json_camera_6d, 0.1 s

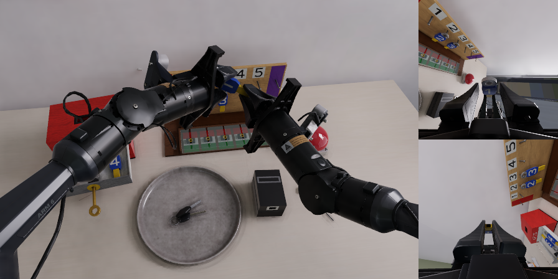R 76 -87 550, -45 -73 52, -35 67 65, 14. L 28 -108 544, 64 -34 69, 34 -68 -65, 44. Camera 698, 0 -61 -79
{"right": {"position": [0.076, -0.087, 0.550], "rotation": [0.823, -0.110, 0.558, -0.350, 0.674, 0.650], "gripper": 0.014}, "left": {"position": [0.028, -0.108, 0.544], "rotation": [-0.690, -0.652, 0.315, 0.341, -0.676, -0.653], "gripper": 0.044}}

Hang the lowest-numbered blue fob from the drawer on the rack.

{"right": {"position": [0.076, -0.087, 0.550], "rotation": [0.823, -0.110, 0.558, -0.350, 0.675, 0.650], "gripper": 0.000}, "left": {"position": [0.028, -0.108, 0.544], "rotation": [-0.690, -0.652, 0.314, 0.341, -0.676, -0.653], "gripper": 0.040}}
